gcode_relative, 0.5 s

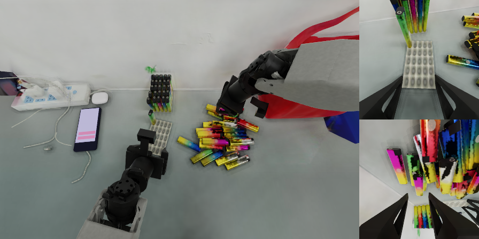R 567 -88 52, 14 28 -95, -90 44 0, 46. L 429 136 13, 70 -14 -70, -22 -98 -2, 69. Camera 287 50 532, 43 0 -90, -1 -100 -1

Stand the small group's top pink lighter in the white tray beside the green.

T1 G91 G1 X2.4 Y7.0 Z-20.2 A0.8 B-0.3 C-0.6 S41.7
T2 G91 G1 X0.0 Y0.0 Z0.2 A0.0 B0.0 C0.0 S65.2
